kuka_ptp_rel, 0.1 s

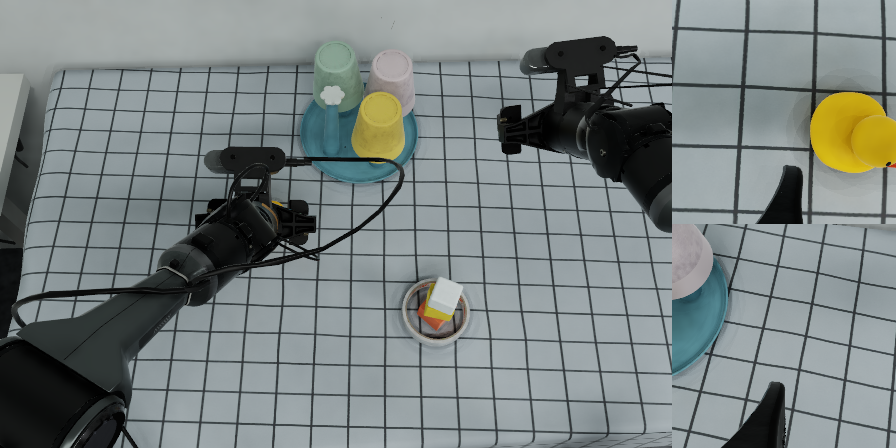R joints 7 97 -72 0 29 2, 457 -249 183, 64 6 -77, 9 -100 -1, 83. L joints -33 106 -67 29 29 -52, 394 100 79, 50 -4 -87, -9 -100 0, 72. Camera 34 29 845, 41 -3 -91, -7 -100 0

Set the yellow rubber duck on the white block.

R: GRIP(82.7)
L: PTP_REL {A1 0.34, A2 1.55, A3 -0.67, A4 0.65, A5 -1.07, A6 -0.50}
L: GRIP(72.9)
